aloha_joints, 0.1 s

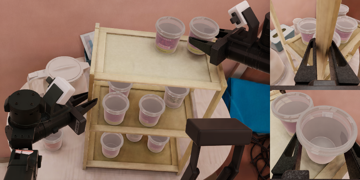R joints 39 88 -105 29 0 -3, 332 -90 462, 76 59 -26, 61 -79 0, 58. L joints -3 64 -35 -24 -50 5, 255 169 329, 60 -79 -13, -80 -60 -1, 20. Camera -250 218 954, 64 -19 -75, -14 -98 13
[-0.045, 1.124, -0.612, -0.414, -0.871, 0.095, 0.20, 0.675, 1.529, -1.839, 0.504, -0.008, -0.045, 0.58]

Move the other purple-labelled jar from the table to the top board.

[-0.045, 1.124, -0.612, -0.414, -0.871, 0.095, 0.12, 0.680, 1.523, -1.794, 0.468, -0.013, -0.043, 0.47]
